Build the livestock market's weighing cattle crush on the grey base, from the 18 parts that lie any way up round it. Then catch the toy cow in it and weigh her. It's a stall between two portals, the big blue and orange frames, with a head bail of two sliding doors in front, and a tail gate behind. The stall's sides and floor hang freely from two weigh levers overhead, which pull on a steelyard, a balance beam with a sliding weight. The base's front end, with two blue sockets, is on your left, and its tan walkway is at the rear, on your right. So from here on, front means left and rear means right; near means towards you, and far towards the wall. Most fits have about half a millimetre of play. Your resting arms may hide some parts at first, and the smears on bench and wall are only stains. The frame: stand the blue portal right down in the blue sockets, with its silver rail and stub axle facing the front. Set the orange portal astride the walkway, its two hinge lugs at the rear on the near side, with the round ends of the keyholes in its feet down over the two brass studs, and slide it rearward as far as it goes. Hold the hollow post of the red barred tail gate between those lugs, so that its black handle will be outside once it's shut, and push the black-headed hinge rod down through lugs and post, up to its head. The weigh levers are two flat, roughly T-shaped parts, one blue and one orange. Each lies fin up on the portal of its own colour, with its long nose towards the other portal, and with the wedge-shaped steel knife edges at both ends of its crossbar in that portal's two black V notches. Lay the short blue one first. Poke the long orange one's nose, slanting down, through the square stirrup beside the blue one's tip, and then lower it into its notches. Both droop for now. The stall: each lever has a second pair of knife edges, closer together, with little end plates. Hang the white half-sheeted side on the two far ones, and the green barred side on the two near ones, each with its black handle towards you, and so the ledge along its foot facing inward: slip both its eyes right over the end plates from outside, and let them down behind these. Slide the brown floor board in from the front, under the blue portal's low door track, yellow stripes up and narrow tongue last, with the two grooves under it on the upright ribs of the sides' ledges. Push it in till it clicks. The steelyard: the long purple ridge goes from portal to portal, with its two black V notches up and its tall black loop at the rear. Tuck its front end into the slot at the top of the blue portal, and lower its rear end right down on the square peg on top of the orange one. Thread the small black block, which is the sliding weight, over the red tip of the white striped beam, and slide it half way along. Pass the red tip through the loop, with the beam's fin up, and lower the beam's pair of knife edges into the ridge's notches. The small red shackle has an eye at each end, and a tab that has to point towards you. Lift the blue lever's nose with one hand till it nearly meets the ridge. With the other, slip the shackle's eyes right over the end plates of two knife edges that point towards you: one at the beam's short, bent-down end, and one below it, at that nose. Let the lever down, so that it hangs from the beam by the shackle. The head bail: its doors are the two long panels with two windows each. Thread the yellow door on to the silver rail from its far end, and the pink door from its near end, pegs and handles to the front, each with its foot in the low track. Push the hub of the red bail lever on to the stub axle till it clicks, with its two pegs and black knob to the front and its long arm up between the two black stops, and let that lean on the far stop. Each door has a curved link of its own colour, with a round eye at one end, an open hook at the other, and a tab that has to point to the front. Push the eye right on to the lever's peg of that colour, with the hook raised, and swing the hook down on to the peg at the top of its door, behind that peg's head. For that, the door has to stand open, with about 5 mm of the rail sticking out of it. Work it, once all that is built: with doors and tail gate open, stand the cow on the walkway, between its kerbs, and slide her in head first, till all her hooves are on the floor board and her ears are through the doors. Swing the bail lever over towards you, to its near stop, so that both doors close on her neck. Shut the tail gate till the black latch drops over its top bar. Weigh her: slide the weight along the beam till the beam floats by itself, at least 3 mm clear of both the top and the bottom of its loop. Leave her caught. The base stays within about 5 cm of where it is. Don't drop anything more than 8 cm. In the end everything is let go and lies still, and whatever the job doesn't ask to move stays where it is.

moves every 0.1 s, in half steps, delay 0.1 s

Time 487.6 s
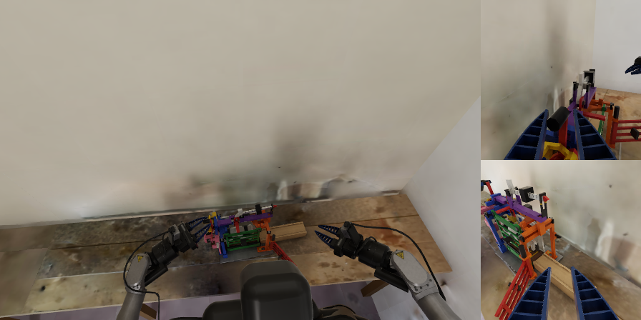C550 R569734357428532561564500576024e628695249 L462732366583483554554501416030e398748263

L501510472533492522500
L501510472533494522500
L501512474533494522500
L501514476533492522500
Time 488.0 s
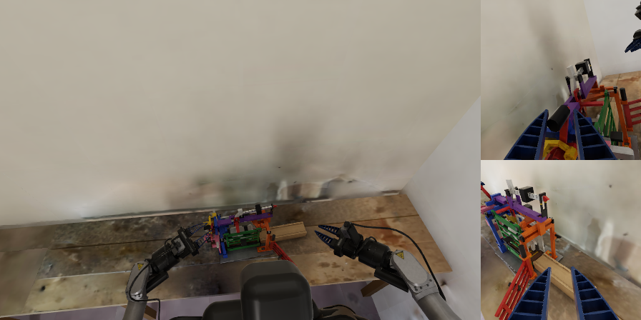C550 R569734357428532561564500576024e628695249 L462734361583483553556531423030e401752258

L501516478531492520500
L501516478531494520500
L501508488517496511500
L498502496
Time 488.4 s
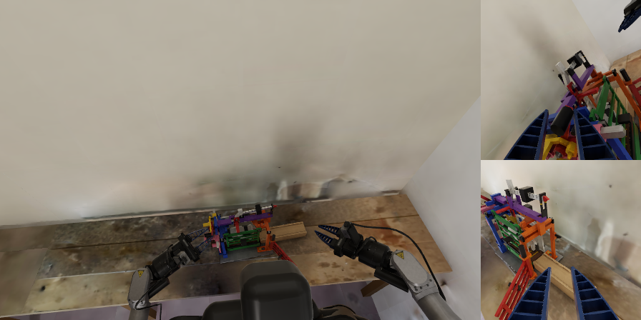C550 R569734357428532561564500576024e628695249 L463737357583483554553555436030e405756253

hold
hold
L500502496504500502500
L500504494508498504500
L500506496508498506500
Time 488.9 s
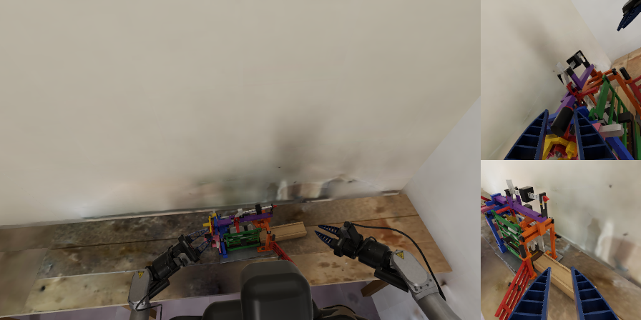C550 R569734357428532561564500576024e628695249 L463737356583483554553558438030e406756253

L500506496508498506500
L500506494508498504500
L500506494506500504500
L500506494506500504500
